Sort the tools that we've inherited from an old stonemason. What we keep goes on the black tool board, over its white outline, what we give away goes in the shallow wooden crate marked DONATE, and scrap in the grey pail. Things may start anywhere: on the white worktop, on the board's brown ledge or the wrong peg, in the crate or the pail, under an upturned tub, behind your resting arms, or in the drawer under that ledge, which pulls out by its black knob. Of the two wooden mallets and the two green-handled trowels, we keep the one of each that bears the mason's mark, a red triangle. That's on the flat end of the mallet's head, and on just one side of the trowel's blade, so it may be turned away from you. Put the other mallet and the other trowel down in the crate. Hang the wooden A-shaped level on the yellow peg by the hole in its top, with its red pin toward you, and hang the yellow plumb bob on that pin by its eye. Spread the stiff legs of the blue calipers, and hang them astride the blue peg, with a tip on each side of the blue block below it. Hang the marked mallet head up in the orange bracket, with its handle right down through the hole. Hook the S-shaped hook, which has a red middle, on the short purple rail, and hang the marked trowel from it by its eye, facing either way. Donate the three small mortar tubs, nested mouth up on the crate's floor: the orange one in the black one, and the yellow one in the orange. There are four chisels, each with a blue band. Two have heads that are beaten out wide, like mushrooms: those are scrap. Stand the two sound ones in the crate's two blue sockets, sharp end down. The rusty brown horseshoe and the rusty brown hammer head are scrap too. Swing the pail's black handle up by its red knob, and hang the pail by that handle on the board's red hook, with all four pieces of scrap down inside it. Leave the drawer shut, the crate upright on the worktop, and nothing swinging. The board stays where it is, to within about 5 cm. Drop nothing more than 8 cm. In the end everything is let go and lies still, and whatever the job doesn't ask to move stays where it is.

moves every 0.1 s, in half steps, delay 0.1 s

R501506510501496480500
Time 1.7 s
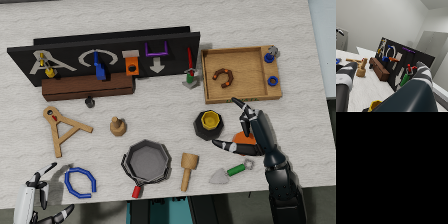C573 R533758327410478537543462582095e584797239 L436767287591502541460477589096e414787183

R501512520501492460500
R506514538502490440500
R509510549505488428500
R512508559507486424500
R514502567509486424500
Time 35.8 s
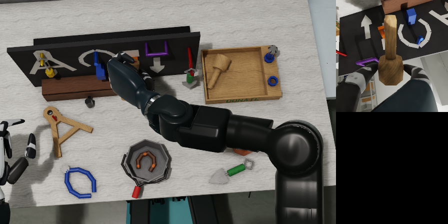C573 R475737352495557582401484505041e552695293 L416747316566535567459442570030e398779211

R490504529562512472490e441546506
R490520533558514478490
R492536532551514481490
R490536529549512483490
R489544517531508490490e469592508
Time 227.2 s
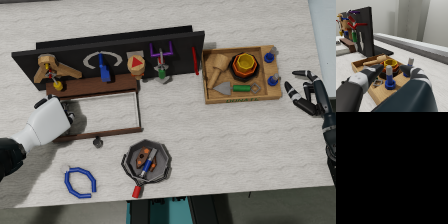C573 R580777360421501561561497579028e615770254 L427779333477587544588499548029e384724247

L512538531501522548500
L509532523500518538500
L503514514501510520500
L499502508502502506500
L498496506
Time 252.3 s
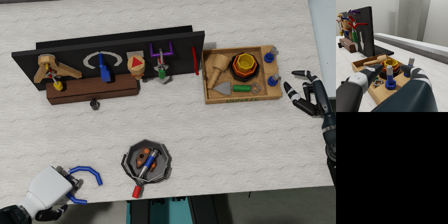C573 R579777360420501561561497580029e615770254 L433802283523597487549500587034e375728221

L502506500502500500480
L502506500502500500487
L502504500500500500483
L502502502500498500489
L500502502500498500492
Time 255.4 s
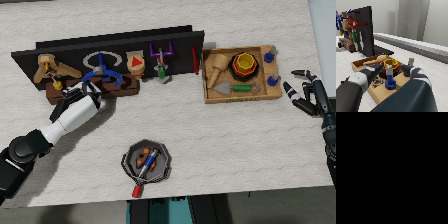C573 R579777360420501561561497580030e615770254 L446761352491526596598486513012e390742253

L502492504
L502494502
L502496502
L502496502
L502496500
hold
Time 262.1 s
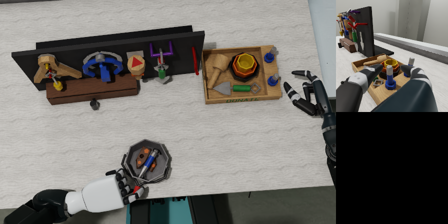C573 R579777360420501561561497580030e615770254 L478792288567567531571430498031e389758238

L502506498500500500488
L502504498500500500480
L502504496500500500485
L502504496500502500487
L502504498500502502487
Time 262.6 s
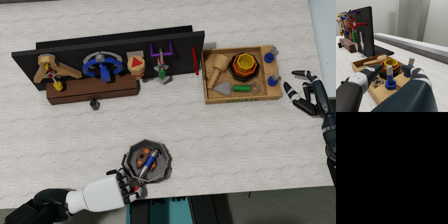C573 R579777360420501561561497580030e615770254 L478792288567567531571430497017e390759238

L502504498500500502488
hold
hold
hold
hold
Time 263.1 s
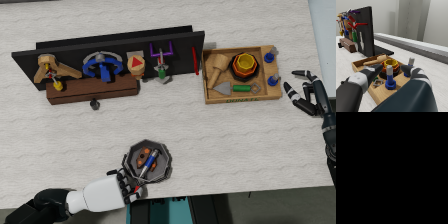C573 R579777360420501561561497580030e615770254 L479792288567567531571430497016e389758238

L506490498484492503490
L512478499469482508490
L514466497457476511490
L516460501451472511490
L516458507449472509490
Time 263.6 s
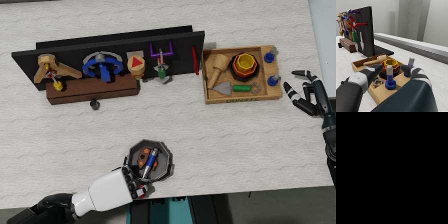C573 R579777360420501561561497580030e615770254 L483787288559578520572438530016e388755239

L517460511449472507490e498464530
L515462519450470503490e504470536
L514464525450470501490
L510466535450470497490
L510468539450470495490
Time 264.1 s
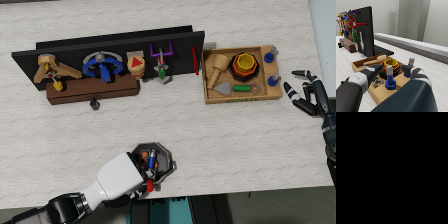C573 R579777360420501561561497580030e615770254 L487779291557582496561460568016e388750245

L503474544450470493490
L499476546451470489490e520506527
L491482552451476487490e517506521
L485486553449482485490
L481490553451488485490
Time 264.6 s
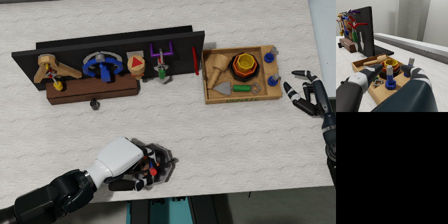C573 R579777360420501561561497580030e615770254 L488774299569565469543498590016e393749252

L479492551453492485490
L481496545463494488490
L484498539471496490490
L488498527484496495490
L493500520
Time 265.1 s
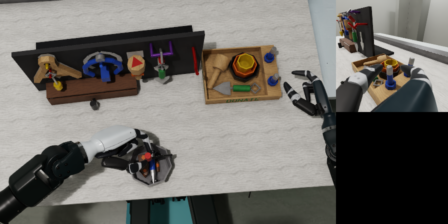C573 R579777360420501561561497580030e615770254 L485773306575545452542522588016e395748256

L495500512
L495498510
L496500508
L496498508
L496500506
L498500506
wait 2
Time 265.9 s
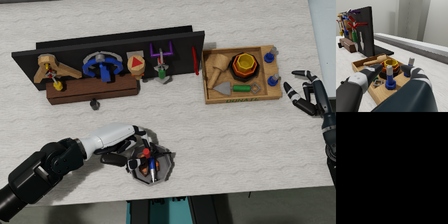C573 R579777360420501561561497580030e615770254 L485773307576545453541522588016e395748257

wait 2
L500498500500500500514
L498498500500500500511
L498498502500500500518
L498498500500502500514
L500496498500502500509
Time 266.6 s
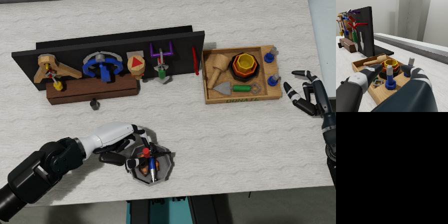C573 R579777360420501561561497580030e616770254 L484773308576546454540523589025e395748257

L502496498
R483484479498488498500 L502484496
R467468458494476496500 L502472494
R440452438495464492500 L502452498
R424446429493460488500 L502438498
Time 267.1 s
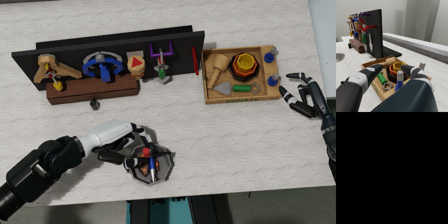C573 R572772353413504549549499587030e618766253 L484770308576546453540524589028e394745256

R402448426493460488506 L476422502516490493500
R394448429495462488506 L448416505529478486500
R384454433497462490506 L407432506535464484500e428470403
R380460434497464492506 L385452505537458484500e429476381
R376464438496464494507 L370474502535458488500
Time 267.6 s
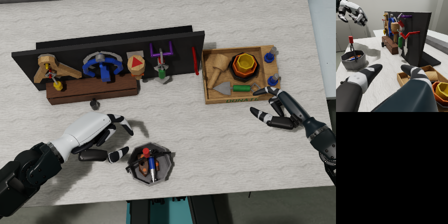C573 R549764338403515521522502598032e622759255 L472752311587545478524501597028e386740246

R370466438496462494506 L368488502533458492500
R364472439496462494506e462472570 L366502504530456496500
R362474439496462496506e453468575 L368508502530454498500
R363480443498464494505 L372514502530452502500
R363480445500464494500 L374516502528452506500
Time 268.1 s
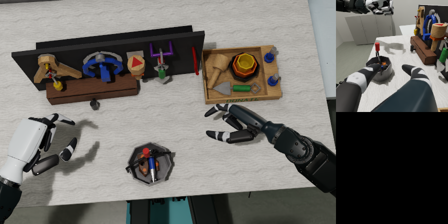C573 R519761323403522491493509599037e614755268 L441746315588539527486467593028e377737222

R373490446498464496500 L390516501525456510500
R385498449496466496500e428470568 L402514504525458512500e505532456
R414504465498474496500e444464555 L434510502519466509500e508538472
R435498476502478496500 L454508501514474505500
R465490490502488498500 L480506499506488502500
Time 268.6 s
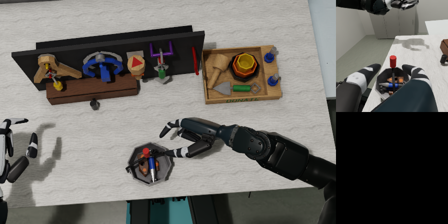C573 R494763311410526466468513594037e600751281 L416747316567535565460443572028e376741211

R484494497 L498502498
R494498498
hold
hold
hold
hold
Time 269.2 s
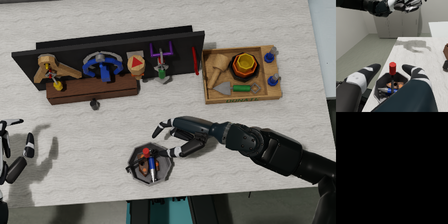C573 R492762311411526464466513593037e597750284 L415747316566535567459443571028e377742211

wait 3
R490514495
R479530491
R473536488
R475536486e486498507
R479532489e489486511
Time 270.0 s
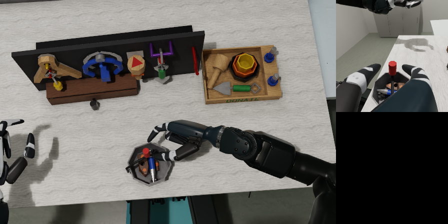C573 R488767309411526463466513593037e594752284 L416747316566535566459443571028e377742211

R482526493
R486506499502500502490
R488498497502500502490
R492498496502502502481e497472512
R494500496502502502485e499464514
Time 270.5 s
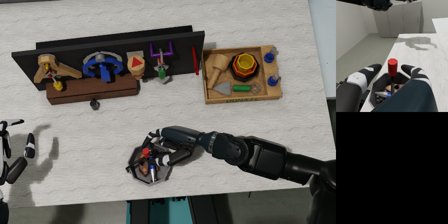C573 R484772307411526463466514593029e592751285 L416747316566535566459443571028e377742211

R498496498502498500479
R502490506504500500485
R502492506502502500491
R502492504502502500491e502484504
R500492504502502502491e502486504
